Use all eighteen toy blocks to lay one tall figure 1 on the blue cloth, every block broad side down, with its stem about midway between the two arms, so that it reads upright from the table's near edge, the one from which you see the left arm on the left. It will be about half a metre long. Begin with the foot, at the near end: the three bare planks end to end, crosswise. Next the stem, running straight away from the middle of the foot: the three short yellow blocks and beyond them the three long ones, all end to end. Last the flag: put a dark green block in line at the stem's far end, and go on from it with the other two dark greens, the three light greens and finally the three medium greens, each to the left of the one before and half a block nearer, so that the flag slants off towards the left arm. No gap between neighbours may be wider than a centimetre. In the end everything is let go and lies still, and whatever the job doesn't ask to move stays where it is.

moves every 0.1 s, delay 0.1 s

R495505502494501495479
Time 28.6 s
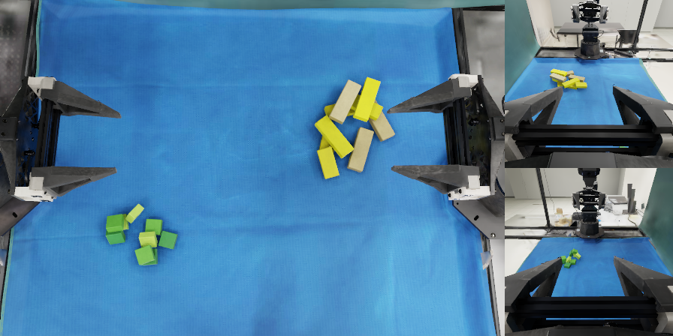C577 R548625292400502502502498600068 L459624287599510500501496400068

R490509503488502490479
R487511505484504487488
R486510505483505487500
R486510505482505487500
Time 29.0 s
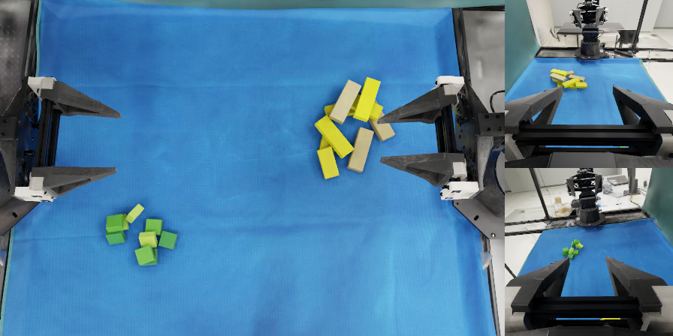C577 R545630293402518504507513599048 L459624287599510500501496400068

R486509505482506487500
R487509506482507487500
R489509506482508487500
R490508506483509488500
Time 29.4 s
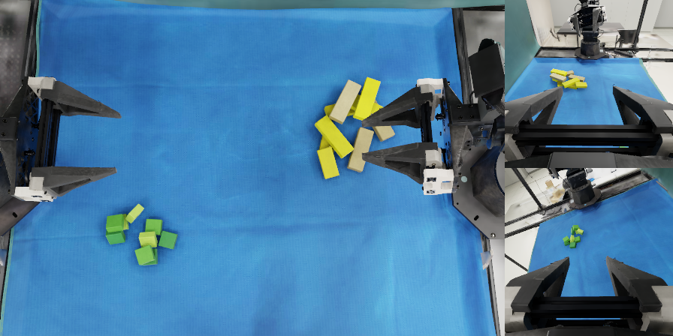C577 R541636295407536506519534592048 L459624287599510500501496400068

R490508505484509488500
R491509506486510487500
R492509507487510487500
R492509509488511487500
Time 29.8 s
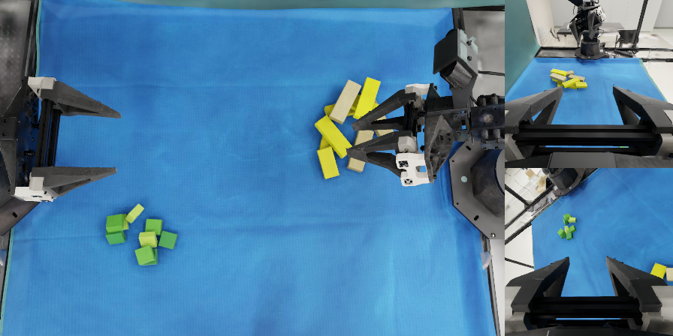C577 R539641297416554508538546580048 L459624287599510500501496400068

R493508510488512488500
R494509510488513487500
R495508510489513488500
R496507510490514488500
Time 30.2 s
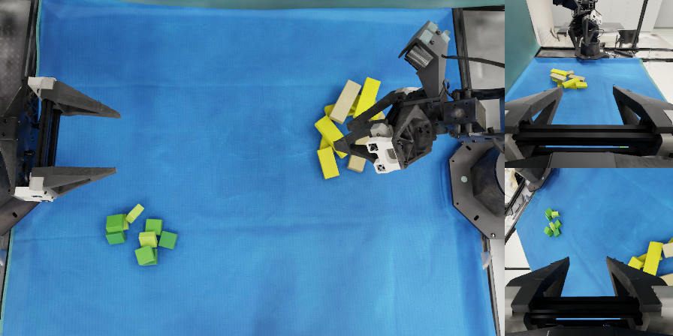C577 R538647299429570511559549564048 L459624287599510500501496400068

R497507511490515488500
R498506511491515488500
R499507512491516488500
R500506512492516489500
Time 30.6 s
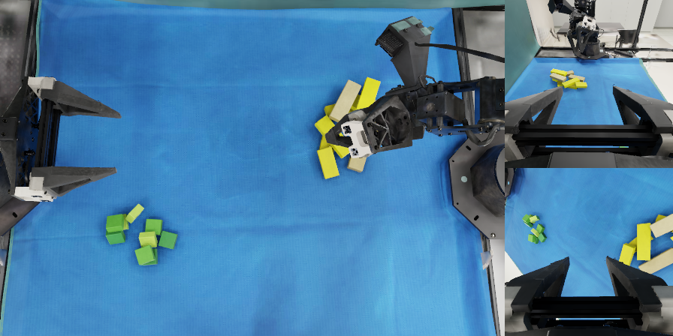C577 R538651302445582514578545544048 L459624287599510500501496400068

R500505512493517489500
R502504512494517489500
R502503512494517489500
R502503513495518489500
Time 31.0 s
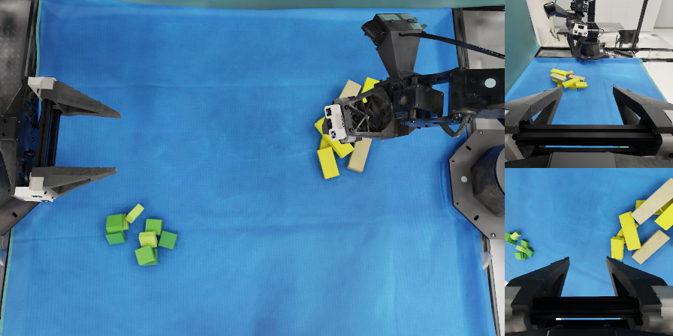C577 R539655305462591515591535522048 L459624287599510500501496400068

R503502513496519490500
R504502513497519490500
R504501513497519489500
R504500513498519489500
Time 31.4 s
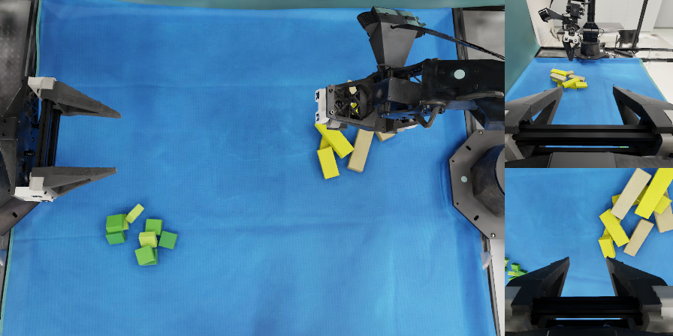C577 R540658308480597517598521497048 L459624287599510500501496400068

R505500513499520490500
R505499513500520490500
R506499513500520490500
R506500512501519490500
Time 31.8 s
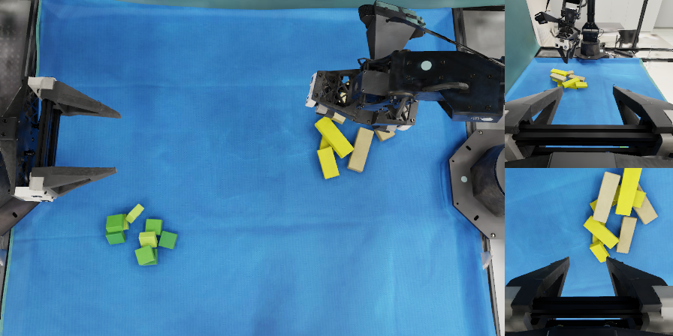C577 R542659311499599517596506472048 L459624287599510500501496400068

R506499512502520490500
R506505511503515492500
R506510512503510495500
R504507509502506498500
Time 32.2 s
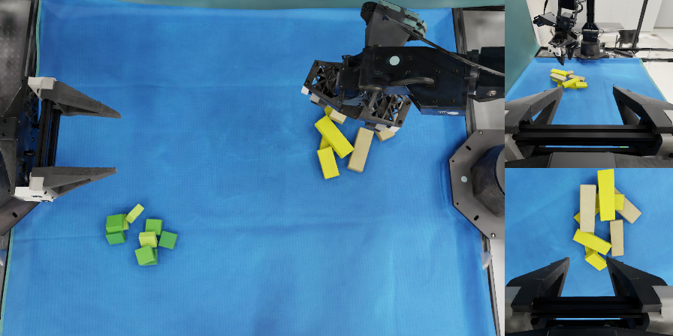C577 R543663313513598517589496455048 L459624287599510500501496400068

R503507507502503500500
R503509505
R503509504
R504507504
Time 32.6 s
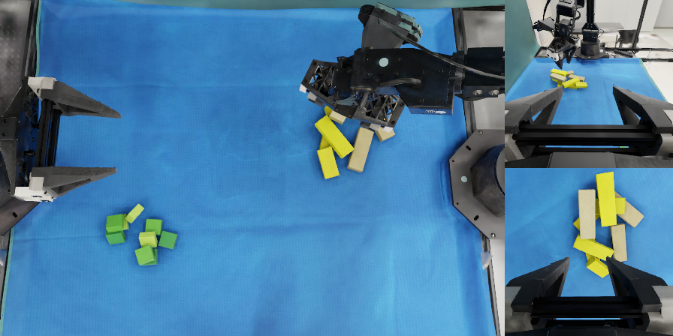C577 R543667315514598517588496453048 L459624287599510500501496400068

R504505504
R504505504
R504504504
R503504503
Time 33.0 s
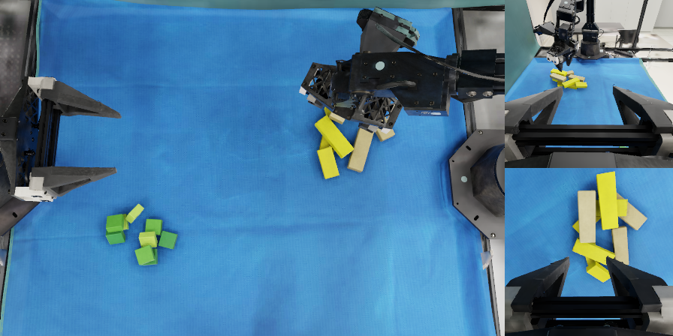C577 R544670316514598517588496453048 L459625287599510500501496400068

R503502503
R503499502
R503497503
R503496502
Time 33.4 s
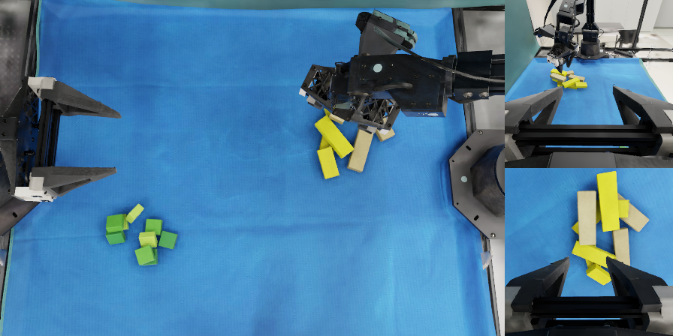C577 R544672316514598517588496453048 L459625287599510500501496400068

R502496502
R502496502
R503496502
R502496501
R501496501
R501497500
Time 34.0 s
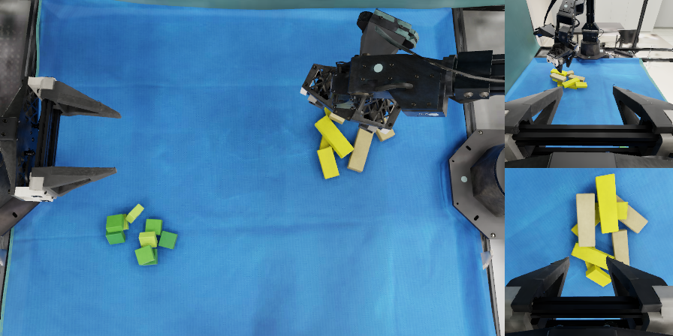C577 R544672316514597518588496452048 L459625287599510500501496400068

R500498501
hold
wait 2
R501511503500499501500
R502521505501499502500
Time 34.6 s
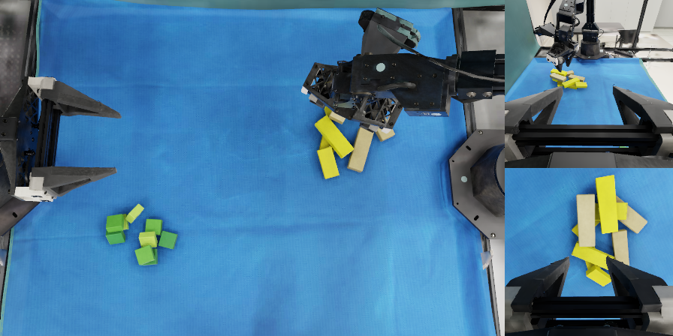C577 R545672316514597519588497452048 L459625287599510500501496400068

R502521505
R502521504
R502521504
R502521504
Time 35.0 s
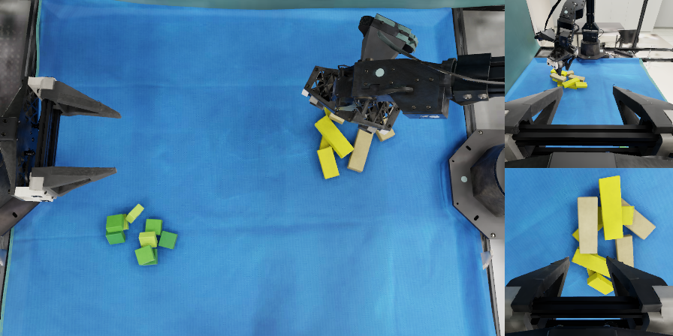C577 R545678318511597520588500453048 L459625287599510500501496400068

R502519503
R503517502
R502514501
R502513502
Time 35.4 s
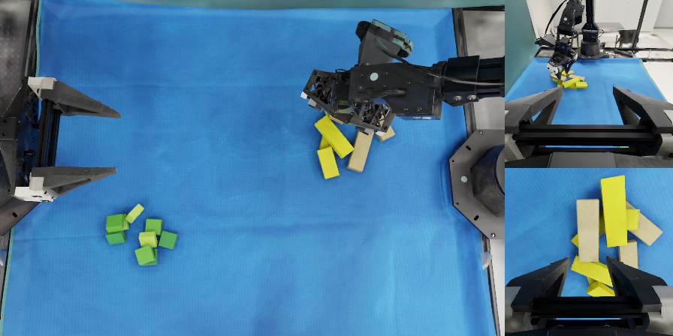C577 R545683319511597520588500453048 L459625287599510500501496400068

R502510502
R502510501
R502511502
R502511501
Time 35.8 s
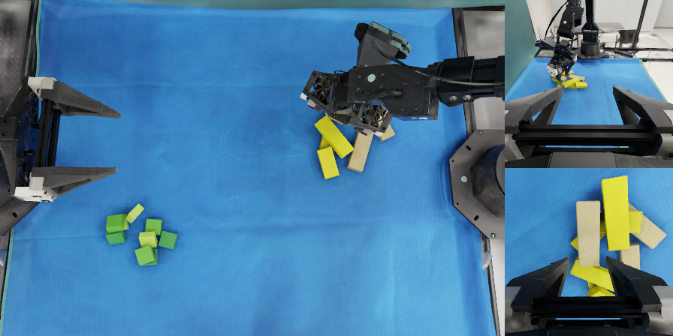C577 R545685320511597520588500453048 L459625287599510500501496400068

R501508501
R502506500
R502505500
R502505500
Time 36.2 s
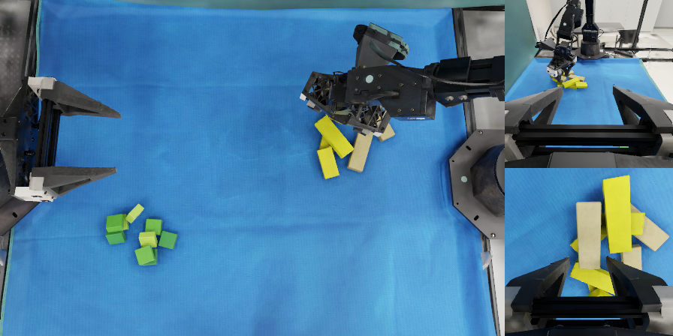C577 R545686320511597520588500453048 L459625287599510500501496400068

R501505500
R501503499
R501502499
hold
